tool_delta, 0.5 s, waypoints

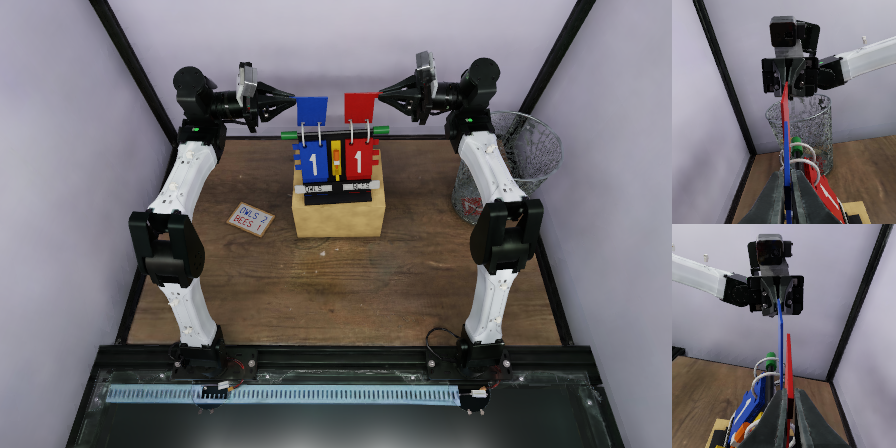R 95 523 629, -100 -3 0, 1 -19 98, 4. L -101 522 616, 100 -3 6, 7 21 -98, 3. Camera 959, -1 86 52, 100 1 0

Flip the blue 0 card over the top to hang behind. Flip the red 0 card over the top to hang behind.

R483547502496502559498 L480453493502500440498
